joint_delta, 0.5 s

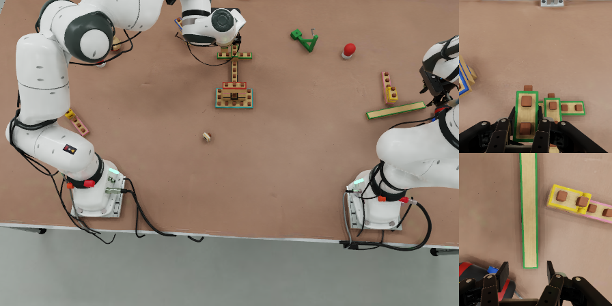R joints -22 5 -10 -149 1 154 -138, 368 -763 77, 0 0 -100, 97 25 0, 59. L joints -22 37 -24 -100 63 141 -89, 578 64 111, 50 3 -87, 3 -100 -1, 32. Camera -307 -3 1138, 36 2 -93, 5 -100 -1

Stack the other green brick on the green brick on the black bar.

R500495500498499498501500 L490524493533492492502468
